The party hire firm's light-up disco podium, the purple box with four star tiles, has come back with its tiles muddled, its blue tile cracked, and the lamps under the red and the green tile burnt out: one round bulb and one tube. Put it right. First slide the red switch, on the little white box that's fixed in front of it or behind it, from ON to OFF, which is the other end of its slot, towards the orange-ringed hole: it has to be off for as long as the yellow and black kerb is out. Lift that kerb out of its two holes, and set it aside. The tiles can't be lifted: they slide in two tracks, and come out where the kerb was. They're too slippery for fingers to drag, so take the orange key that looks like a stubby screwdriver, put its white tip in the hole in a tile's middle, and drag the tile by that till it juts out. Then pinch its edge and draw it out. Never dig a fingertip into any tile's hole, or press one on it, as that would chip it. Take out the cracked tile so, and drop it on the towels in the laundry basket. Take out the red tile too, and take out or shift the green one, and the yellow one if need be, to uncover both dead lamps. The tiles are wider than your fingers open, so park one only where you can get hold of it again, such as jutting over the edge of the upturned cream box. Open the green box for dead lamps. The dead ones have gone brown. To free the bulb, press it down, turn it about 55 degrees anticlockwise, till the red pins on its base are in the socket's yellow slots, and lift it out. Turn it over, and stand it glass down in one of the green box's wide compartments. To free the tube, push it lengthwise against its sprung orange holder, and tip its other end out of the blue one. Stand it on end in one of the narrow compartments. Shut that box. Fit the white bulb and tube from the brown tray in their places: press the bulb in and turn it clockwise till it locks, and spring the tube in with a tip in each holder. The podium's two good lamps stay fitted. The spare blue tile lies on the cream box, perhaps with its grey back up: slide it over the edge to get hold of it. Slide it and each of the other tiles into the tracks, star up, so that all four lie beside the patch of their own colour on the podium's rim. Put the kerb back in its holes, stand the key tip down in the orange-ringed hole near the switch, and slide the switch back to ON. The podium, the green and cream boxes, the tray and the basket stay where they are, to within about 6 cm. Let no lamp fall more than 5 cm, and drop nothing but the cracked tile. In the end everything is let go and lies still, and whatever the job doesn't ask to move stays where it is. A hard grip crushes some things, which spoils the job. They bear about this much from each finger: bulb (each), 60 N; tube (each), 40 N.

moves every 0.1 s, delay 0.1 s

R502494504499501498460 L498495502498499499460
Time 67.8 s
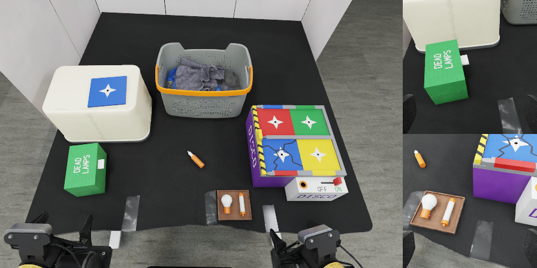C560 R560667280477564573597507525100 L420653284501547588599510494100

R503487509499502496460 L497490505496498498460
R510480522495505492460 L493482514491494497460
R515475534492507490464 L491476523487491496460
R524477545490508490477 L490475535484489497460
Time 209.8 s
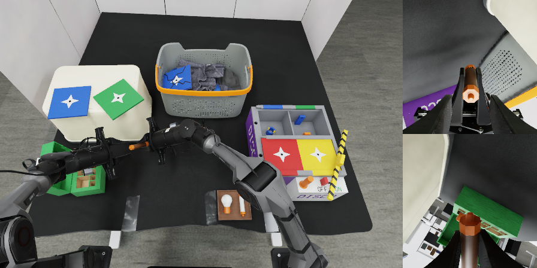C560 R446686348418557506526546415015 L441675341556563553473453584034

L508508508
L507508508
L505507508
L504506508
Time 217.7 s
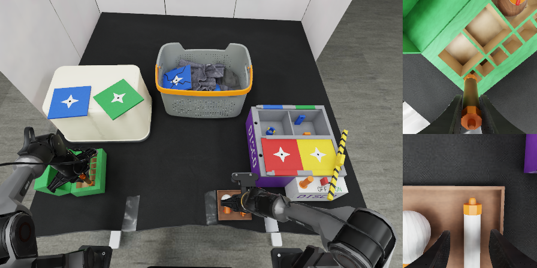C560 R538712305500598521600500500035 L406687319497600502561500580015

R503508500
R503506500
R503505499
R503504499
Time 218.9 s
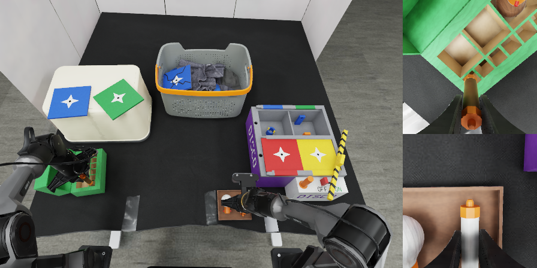C560 R539714305500598520600500499015 L406687319497600502561500579015

R500500500500500500495
R500500500500500500495
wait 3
R499497500 L501500501
R499493500 L502500502
R497483503501500501490 L502500502
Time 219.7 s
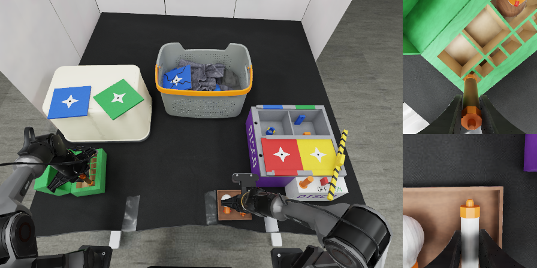C560 R539714305500598520600500499015 L406687319497600502561500579015

R495472506503500503490 L501501501
R488454520509501508490 L502504501
R483441533514501513490 L503506500
R483432544517501515490 L503506499
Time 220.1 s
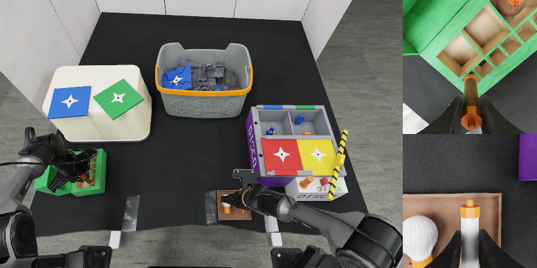C560 R537705309496597525600504498014 L406688319497600502561500579015

R487429549518501514490 L503505499
R494429551519501512490 L502503500
R499429552519502510490 L501502501
R507430553518502507490
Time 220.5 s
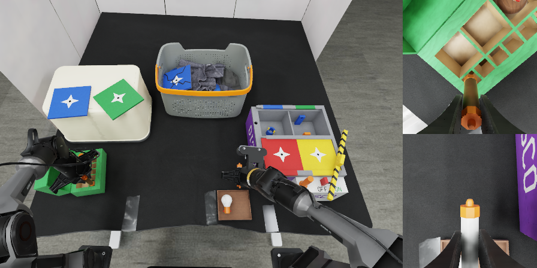C560 R533684326484589544598518499014 L407689319497600502561500579015

R512430553518502505490
R520433553517501502490 L501501500
R526436553517502499490 L501502500
R535446553514502496490 L501504500
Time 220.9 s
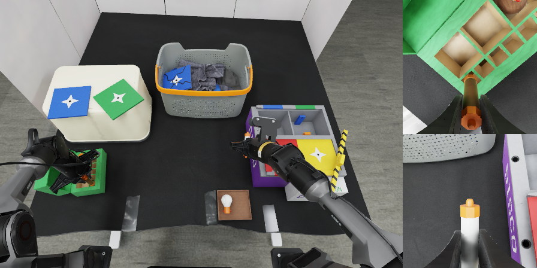C560 R538663344482578560597523500014 L407690319497600502561500579015

R542457554512502493490 L501506501
R551473553508502490490 L500505501
R556485551505502489490 L500503500
R561501545500502488490
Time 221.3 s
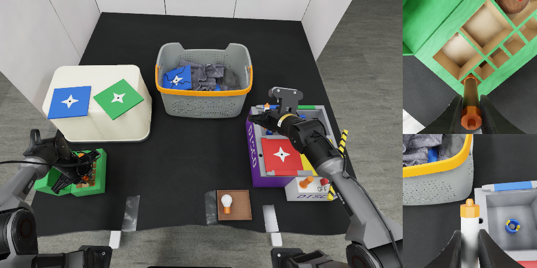C560 R554651363491571570599514499014 L407691319497600502561500579015

R563513539497502488490
R563525532494501489490
R562532528492500490490
R560538522491500491490
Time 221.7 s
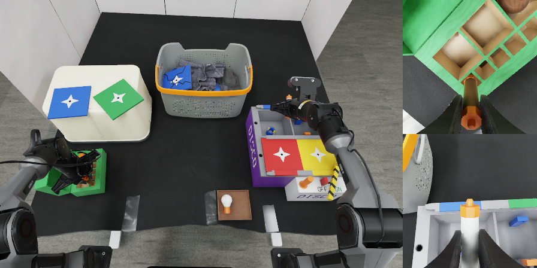C560 R577659375502576565600501495014 L407691319497600502561500579015

R558542518490500493490
R550547512489499495490
R543550508489499497490
R527537504492499499490
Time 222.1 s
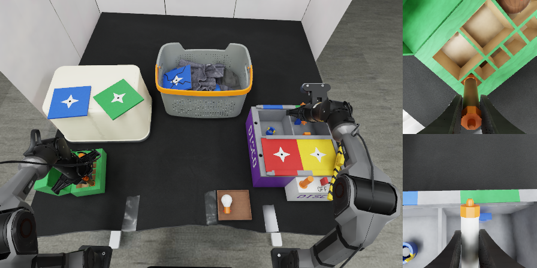C560 R597677379508584553600493495014 L407692319497600502561500579015

R515523502495499500490
R506506503
R501495504
R500493503
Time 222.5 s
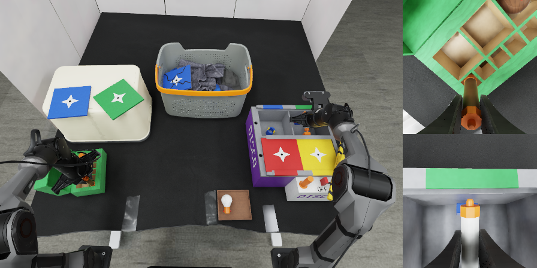C560 R602687378508588547600493497014 L407692319497600502561500579015

R500492503
R500492503
R500492503
R500494502
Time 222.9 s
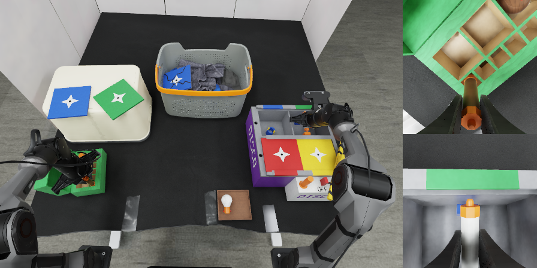C560 R602687378508588547600493497014 L407692319497600502561500579015

R500495501
R500496500
R500497500
R500497500
R500497500
R500497500
R500498500
hold
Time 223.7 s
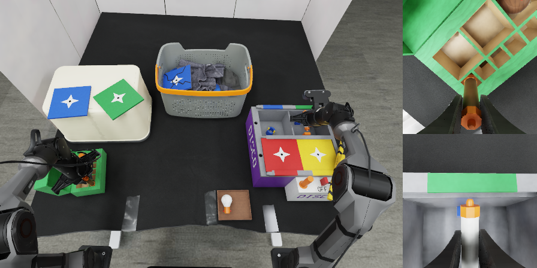C560 R602686379508588547600493497014 L407692319497600502561500579015

hold
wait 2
R500504500 L500505501
R500509500 L499510501
R500511501 L498517501
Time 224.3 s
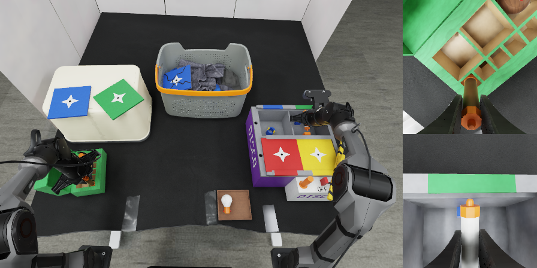C560 R602686379508588548600493497014 L407692319497600502561500579015

R500512501 L498522500
R500510501 L498517500
R500509500 L499510500
R500510497 L500503501
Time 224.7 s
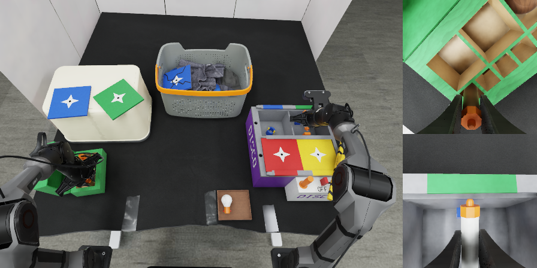C560 R602686379508587549600493497014 L407698319496600502561501579015

R501510494
R501510491 L500501500500500499519
R501507489499500500490 L500501500500500499519
R501506486498500500490 L500501500500500499513
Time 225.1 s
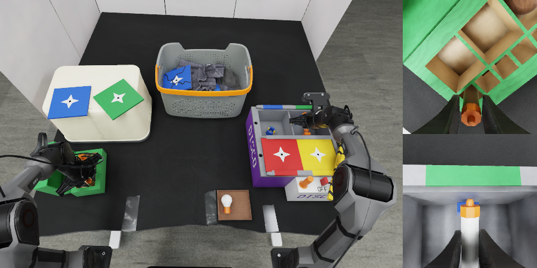C560 R602688378508587549600493497014 L407698319496600502561500579026

R501507484497500500490
R501507488497500500490
R501507491
R501507493497500500490 L500494500
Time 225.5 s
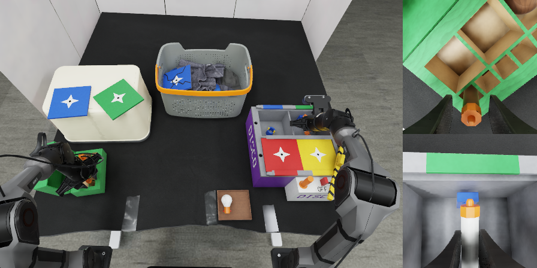C560 R602688375508587549600493497014 L407698319497600502561500579033

R501507493497500500490 L500488500
R500508493495500500490 L503472498502503501522
R499509494492500500490 L505458498504506502522
R499510494488500500490 L513460500505519504510
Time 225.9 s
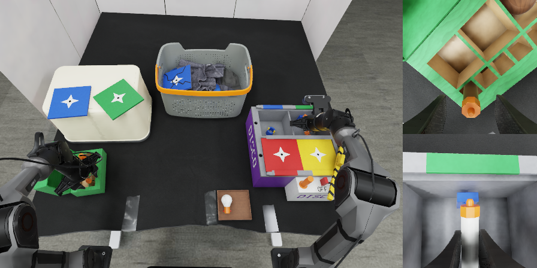C560 R602688375508587548600493497014 L407694319497600504561499579049

R499511496485500499490 L520468503504532506500
R499512497483500499490 L525479508503542508500
R499513496482500499490 L526484513502547509500
R499513495482500499490 L528488516501548510500
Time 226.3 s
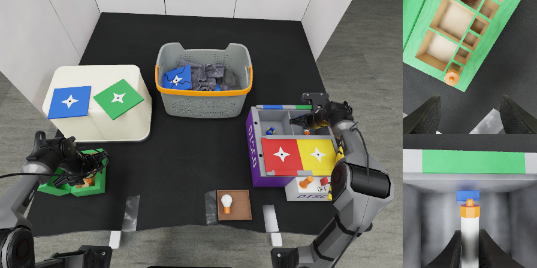C560 R602689375508592537600492498014 L414685320495599510584498554054

R499512494483500499490 L529490517500548510500
R499511494487500499490 L530493517499548510500
R499509494491500499490 L531495516498548510500
R499508494494500499490 L534496515497548510500
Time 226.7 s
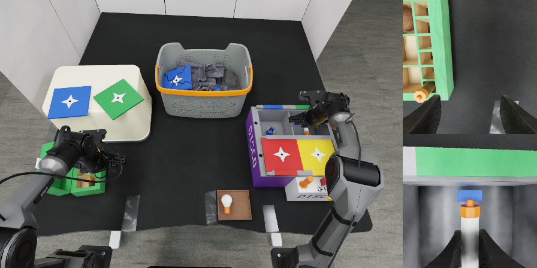C560 R602691375508596525600492499014 L426683325493599515600506502054

R499508495495500500490 L536498514497548511500
R499508497495500500490 L538499513497548511500
R499508498495500500490 L539499512498548511500
R498507502496500500490 L541499511498548511500
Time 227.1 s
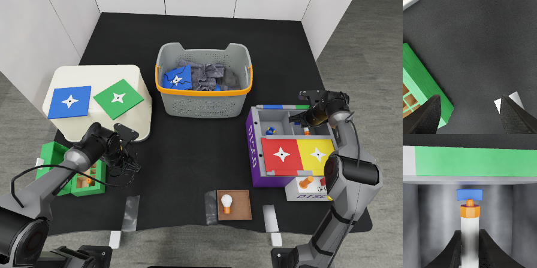C560 R602691375508597523600492499014 L439684329492598516585515450054

R498507505 L543500510498548511500
R499507505 L545501508498548512500
R500508504 L547501506498548512500
R499508502 L549501503499548512500
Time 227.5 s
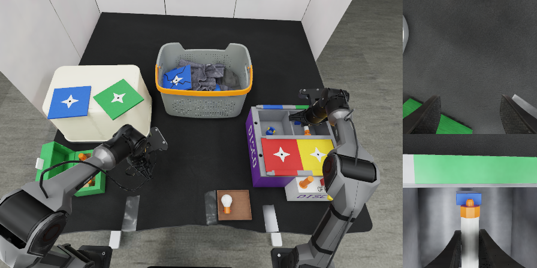C560 R602691376508597521600492499014 L454686331492598518544520413054

R499509502 L550502501499547513500
R500509502499500499518 L552502498500547513500
R500508502499500499518 L554502497500547513500
R500508502499500499513 L555502493500547513500
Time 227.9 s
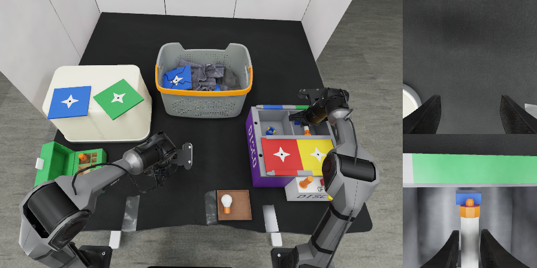C560 R602692375508598520600492499024 L471688329491597522490521403054

R498501503 L556502490501547513500
R498496503 L558503486502547514500
R499495503 L559503484502547514500
R499492502 L561503480503547514500
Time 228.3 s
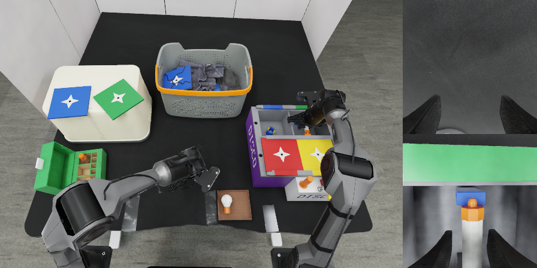C560 R602694375508598517600492499031 L490691324492596527438516423054

R499488501 L561503477504547513500
R499483499 L563503472505547513500
R499477497 L565503468506546513500
R499478497 L557505468506541512500
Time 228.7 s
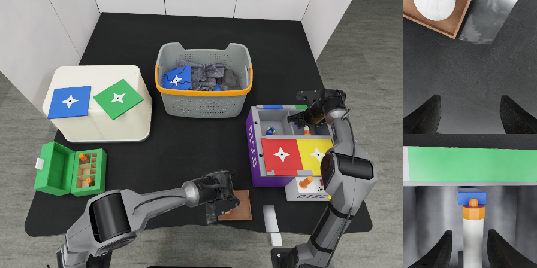C560 R602693375508598518600492499031 L511694315496594533406508467054

R499481498 L547507469506536512500
R499487498 L527505480504523509500
R499491499 L512503490503513507500
R500493499 L503499497502505504500
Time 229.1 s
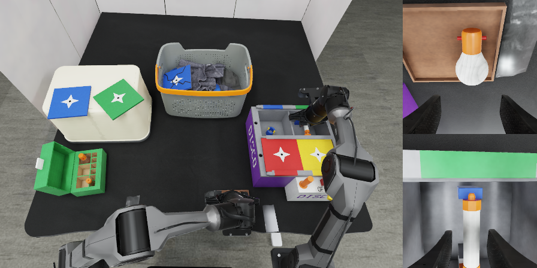C560 R602689374509598518600491499031 L525698305500593537400498504054

R500493500 L500495501502502502500
R500493500 L499494502
R500493500 L499494503
R500495500 L499494503
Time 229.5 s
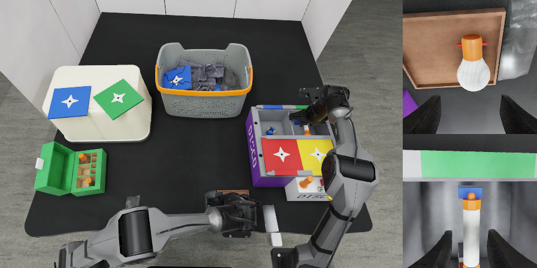C560 R602688374509598518600491499031 L525699304499593538400496507054

R500496500 L499493503
L499494502
L500495501
L500496501
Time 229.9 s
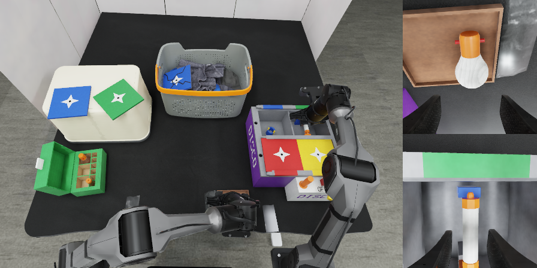C560 R602687374509598519600491499031 L525699305498592539400495507054

L501497500
L501498500
hold
hold
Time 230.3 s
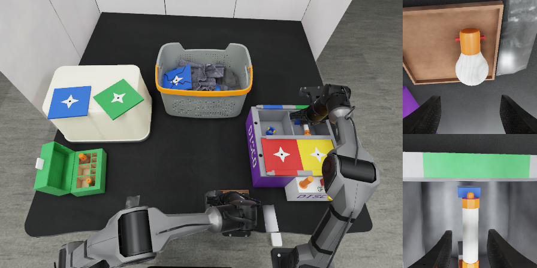C560 R602687374509598519600491499031 L525698305498592539400495507054

hold
R501505501503500501500 L500503499
R503509503505500501500 L500507497500500501500
R503512505506501501500 L500516495499500503500
R503512505506500500500 L499523494498500504500
R503509504505501500500 L499524494498500504500
